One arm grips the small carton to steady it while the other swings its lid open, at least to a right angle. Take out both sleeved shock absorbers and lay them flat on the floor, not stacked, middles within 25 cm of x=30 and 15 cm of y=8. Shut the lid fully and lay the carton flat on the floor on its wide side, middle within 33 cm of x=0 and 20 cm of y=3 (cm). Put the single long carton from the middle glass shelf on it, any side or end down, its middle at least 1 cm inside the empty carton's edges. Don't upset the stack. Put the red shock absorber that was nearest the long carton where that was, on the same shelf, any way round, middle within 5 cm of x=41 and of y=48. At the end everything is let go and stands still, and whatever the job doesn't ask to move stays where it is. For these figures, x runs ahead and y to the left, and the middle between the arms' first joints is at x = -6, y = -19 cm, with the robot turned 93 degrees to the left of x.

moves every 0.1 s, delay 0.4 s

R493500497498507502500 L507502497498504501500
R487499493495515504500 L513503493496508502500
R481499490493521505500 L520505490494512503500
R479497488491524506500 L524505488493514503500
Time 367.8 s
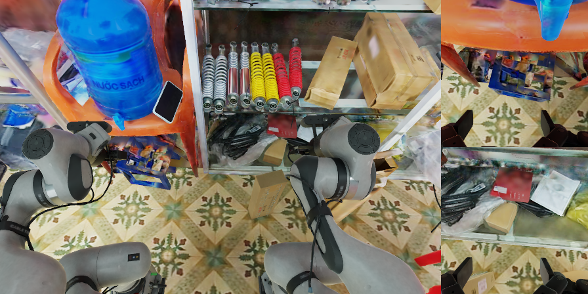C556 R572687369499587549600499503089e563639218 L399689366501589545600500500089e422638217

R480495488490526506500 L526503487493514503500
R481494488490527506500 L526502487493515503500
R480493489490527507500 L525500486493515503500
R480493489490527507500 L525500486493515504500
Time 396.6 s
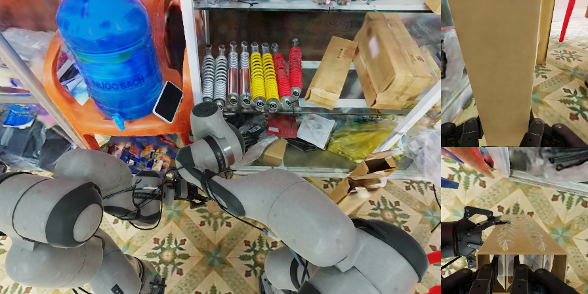C556 R488709356501600499599499515023e553614260 L489744355590541513514501401053e414612291

R500451499 L502507500
R500439499 L502507500
R500432499 L502507500
R500420499 L502507500
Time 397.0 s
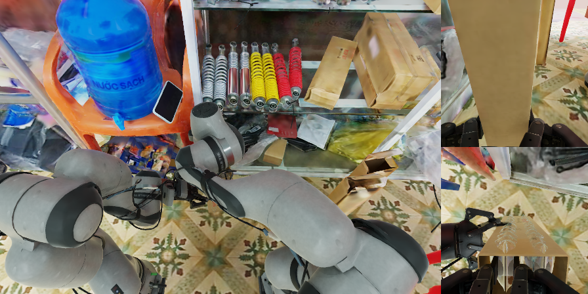C556 R488708356501600499599499515023e553614259 L489744355590541513514501401053e414612291

R501411499 L502507500
R502428499 L502507500
R502424499 L502507500
R503420499 L502507499
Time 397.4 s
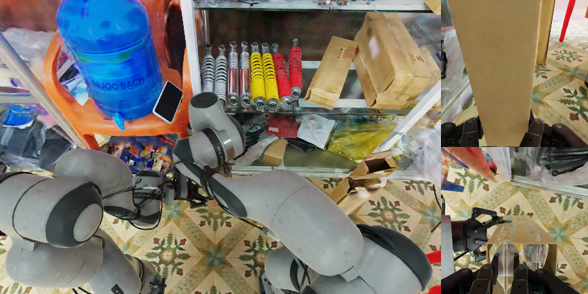C556 R487696356501600500599499515023e553614257 L489744355590541513514501401053e414612291

R503410500 L502507499
R503427501 L502507499
R502425502 L502507499
R502422503 L502507499
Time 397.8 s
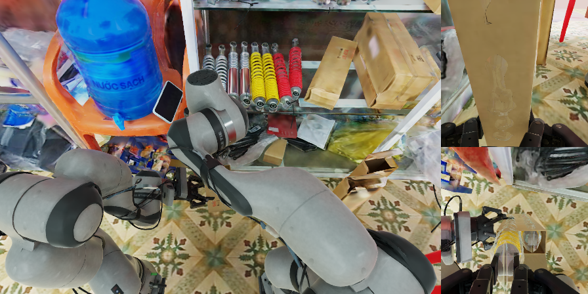C556 R487677356500600500599500515023e553614257 L489744355590541513514501401053e414612291

R502413503 L502507499
R501429505 L502507499
R501426505 L502507500
R501422505 L502507500
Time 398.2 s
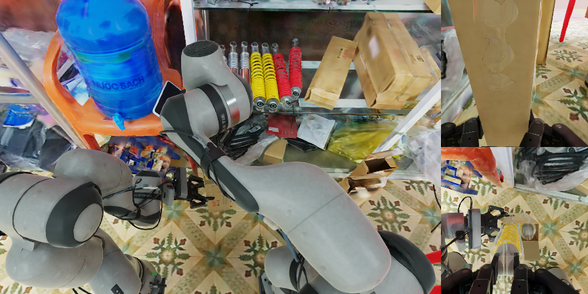C556 R487658355500600501599500516023e553614259 L489744355590541513514501401053e414612291

R501413504 L502507500
R500430505 L502507500
R499427506 L502507500
R500447506 L502507500
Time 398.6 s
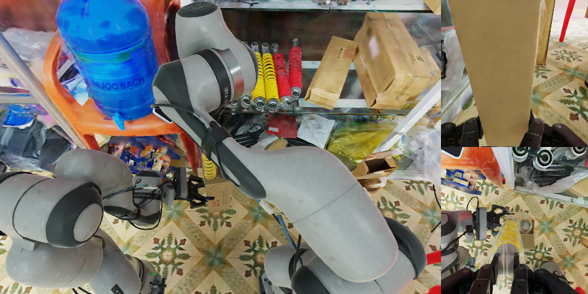C556 R488640355500600501599500517023e551613266 L489744355590541513514501401053e414612291

R500462505 L502507500
R500476505499503501490 L502507500
R501484503 L502507500
R502486501 L502507499
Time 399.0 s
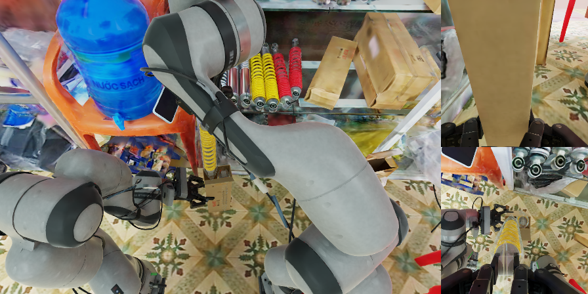C556 R488622355501600501599499517023e550612277 L489744355590541513514501401053e414612291

R503487499 L502507500
R503487498 L502507500
R503487498501503501490 L502507499
R503488498501503501490 L502507499
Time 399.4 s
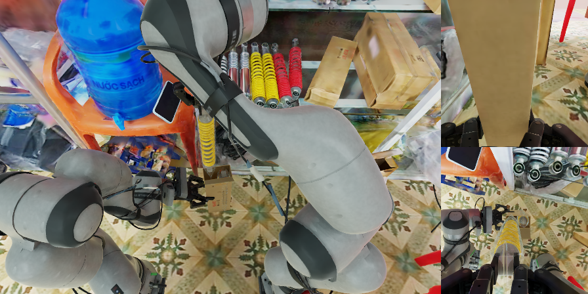C556 R487620356500600499599500517023e548612283 L489744355590541513514501401053e414612291

R503488498501503500490 L502507499
R503488498 L502507499
R515488500501494500490 L502507499
R528488502501486501490 L502507499
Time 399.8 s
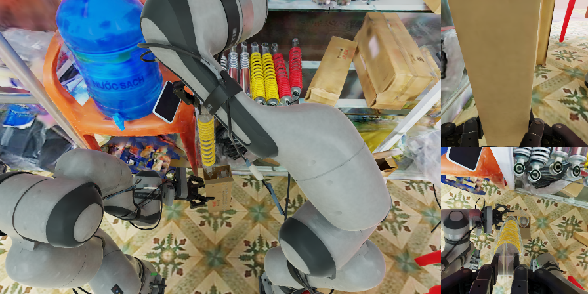C556 R487619356500600499599500517023e548612284 L489744355590541513514501401053e414612291

R539488504501479501490 L502507500
R547488503501476501490 L502507499
R549490500501474501490 L502507499
R548491497501473501490 L502507499
R546492495501473501490 L502507500
R545493494501473501490 L502507499
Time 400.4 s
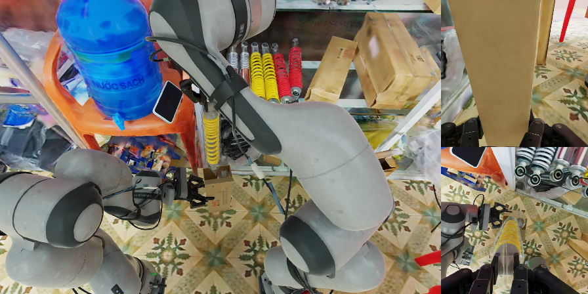C556 R494618360500600499594500535023e549612284 L489744355590541513514501401053e414612291

R545494494501473501490 L502507500
R546495495501473501490 L502507500
R541504496501472500490 L502507499
R536512498501472500490 L502507499
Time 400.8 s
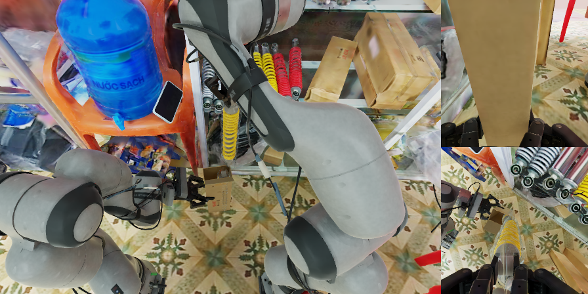C556 R507617362500600499580500560023e552611280 L489744355590541513514501401053e414612291

R524525499502475500490 L502507499
R513535502503478500490 L502507499
R506542502504480501490 L502507500
R504531499504487501490 L502507500
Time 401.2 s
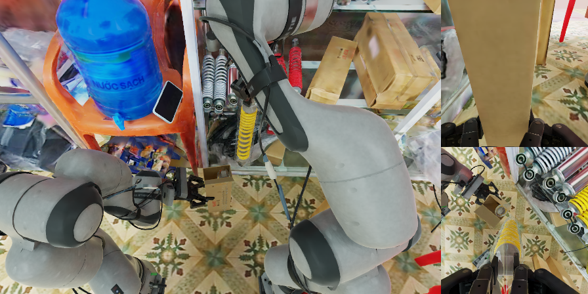C556 R518619362500600497560502580023e554611276 L489744355590541513514501401053e414612291

R504532498504487501490 L502507499
R505533498505486501490 L502507499
R504537500505484501490 L502507499
R504529499505488501490 L502507499
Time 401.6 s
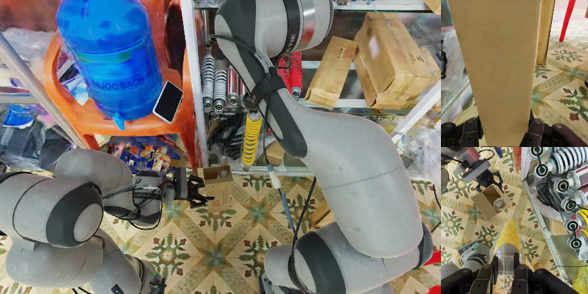C556 R520631364500600496542504591023e556612270 L489744355590541513514501401053e414612291

R504530500504487501490 L502507499
R504532501505486501490 L502507499
R504536502505484502490 L502507499
R504528501505487501490 L502507499
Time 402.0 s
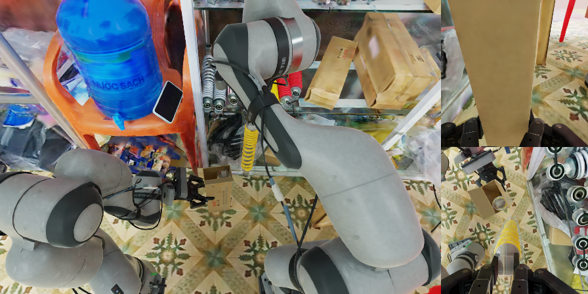C556 R520643365501600496529504596023e557612265 L489744355590541513514501401053e414612291

R504529501504489501490 L502507499
R504530501505490501490 L502507499
R503534503505491502490 L502507499
R503525502505493502490e515504486 L502507499
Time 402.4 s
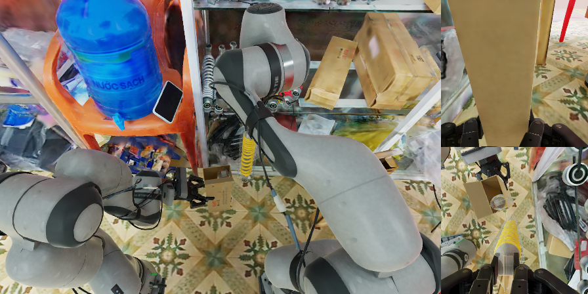C556 R520655366501600496515504599023e558613261 L489744355590541513514501401053e414612291

R503526502504496502490e514504488 L502507499
R502527502505497501490 L502507500
R501532503505498501490 L502507500
R501524502505499501490 L502507499
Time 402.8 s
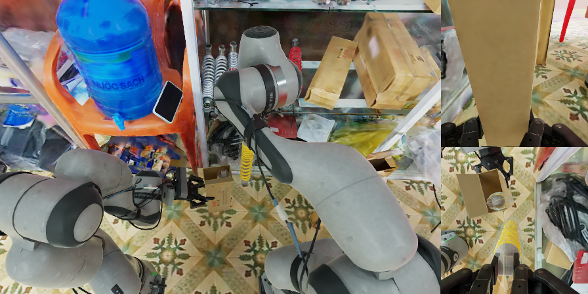C556 R520668367501600496506504600023e559613260 L489744355590541513514501401053e414612291

R501525502504499501490 L502507499
R500527503504499502490 L502507499
R499531505505499502490 L502507499
R499523504504499502490 L502507499
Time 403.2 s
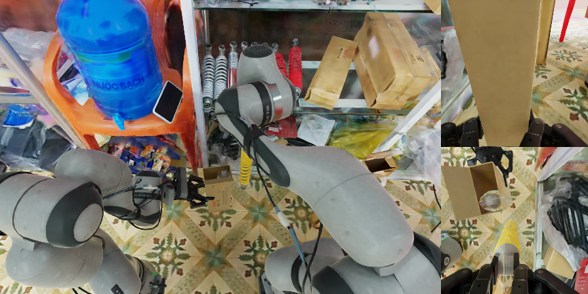C556 R520680368501600496505504600023e560613259 L489744355590541513514501401053e414612291

R496523503504499501490 L502507499
R494522502504499501490 L502507499
R492524503504499502490 L502507499
R492525503503500501490 L502507499
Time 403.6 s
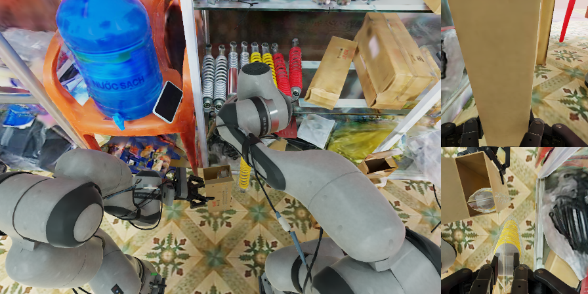C556 R520692369501600497505503600023e561613259 L489744355590541513514501401053e414612291

R496520503503500502490 L502507499
R501514503503500502490 L502507499
R504508503503500502490 L502507499
R507505503503500502490 L502507499
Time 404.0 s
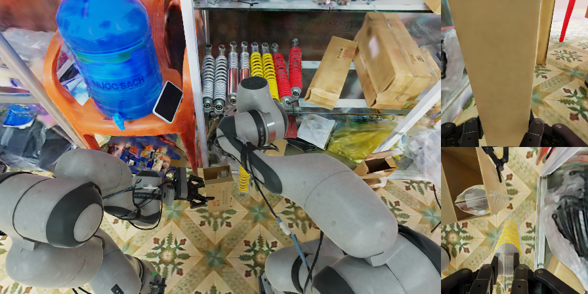C556 R520702369501600497504503600023e560613260 L489744355590541513514501401053e414612291

R515501503503500502490 L502507500
R523499504504500502490 L502507500
R536499502504500501490 L502507499
R546500500504500501490 L502507499
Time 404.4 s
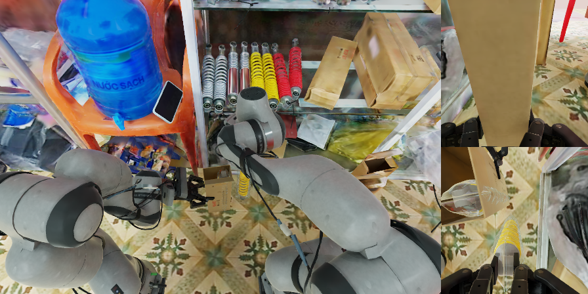C556 R521709368501600497504503600023e560613261 L489744355590541513514501401053e414612291

R538500499503500500490 L502507499
R540504497 L502507499
R542507496503499499490 L502507499
R547510496503499499490 L502507499
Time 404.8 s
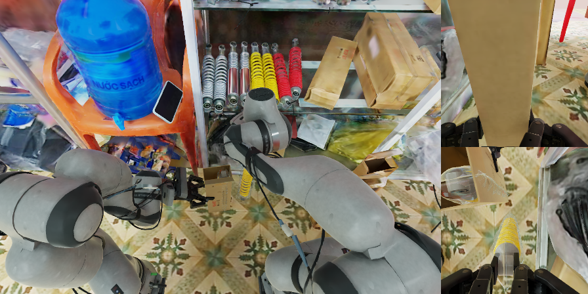C556 R528710370499600497504503600023e561613260 L489744355590541513514501401053e414612291

R538509496 L502507499
R537514497 L502507499
R538518497 L502507499
R542522497 L502507499
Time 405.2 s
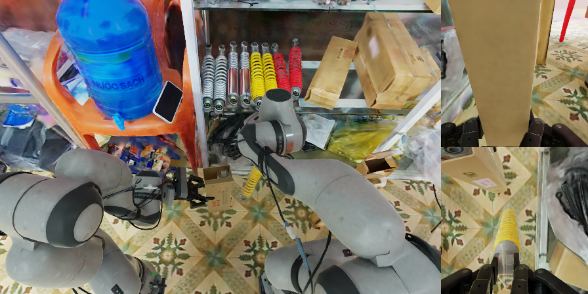C556 R539711369499600497504503600023e562614257 L489744355590541513514501401053e414612291

R533520498 L502507499
R532524498 L502507499
R532527498 L502507499
R535532498 L502507499
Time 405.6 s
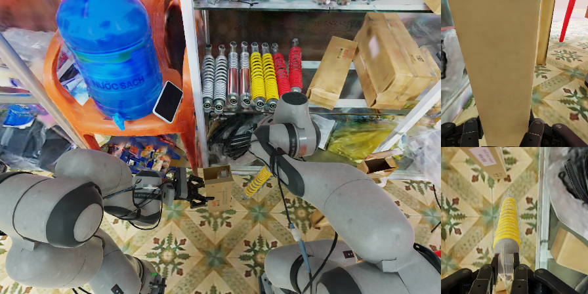C556 R551713368500600498504502600023e563615255 L489744355590541513514501401053e414612291

R526527498 L502507500
R525530498 L502507500
R525533499 L502507499
R529537499 L502507499
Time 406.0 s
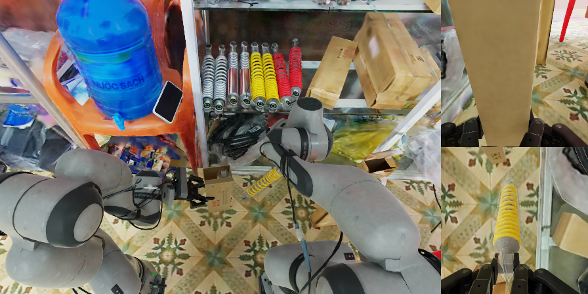C556 R562719368500600499504501600023e563615255 L489744355590541513514501401053e414612291

R522530499 L502507499
R523531499 L502507499
R523532500 L502507499
R527536500 L502507499
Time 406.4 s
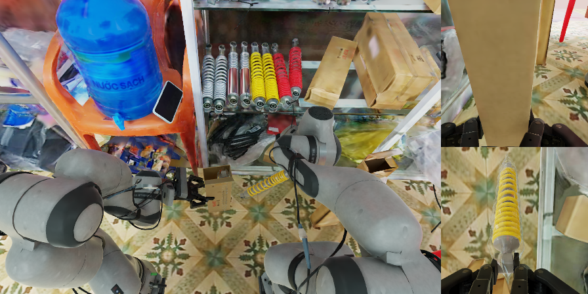C556 R571727368500600500505500600023e563614257 L489744355590541513514501401053e414612291

R521528500 L502507499
R518532500 L502507499
R516536501 L502507499
R515539501 L502507499
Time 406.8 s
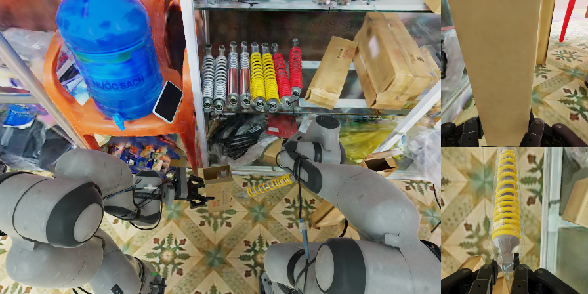C556 R579736367500600500505500600023e564613263 L489744355590541513514501401053e414612291

R512544501 L502507499
R510547502 L502507499
R506544502 L502507500
R504545503 L502507500
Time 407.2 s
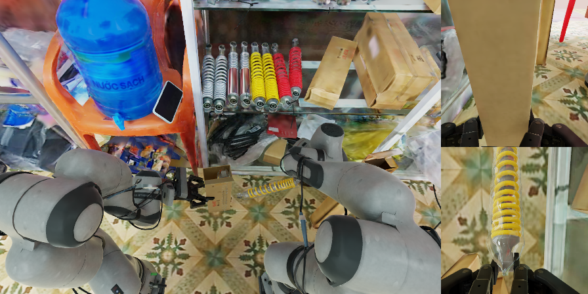C556 R584746366499600500505500600023e565612271 L489744355590541513514501401053e414612291

R501546503 L502507499
R499537504 L502507499
R498535504 L502507499
R498533505 L502507499
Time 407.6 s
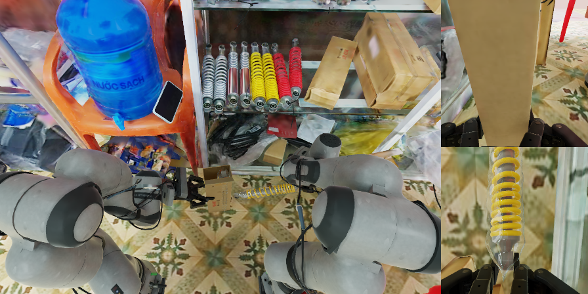C556 R587759366500600499504501600023e566612284 L489744355590541513514501401053e414612291

R498529506 L502507499
R499525506 L502507499
R499520507 L502507499
R498515509 L502507499
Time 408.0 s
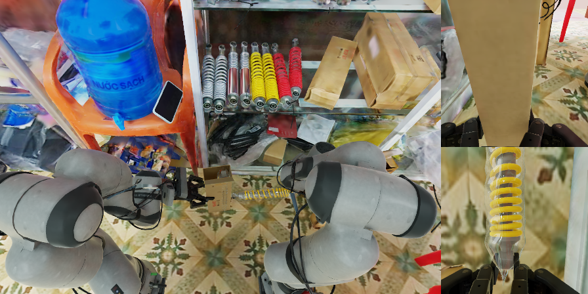C556 R587770365500600499504501600023e566613298 L489744355590541513514501401053e414612291

R498513509 L502507499
R498513508 L502507499
R499509508 L502507500
R500505507 L502507499
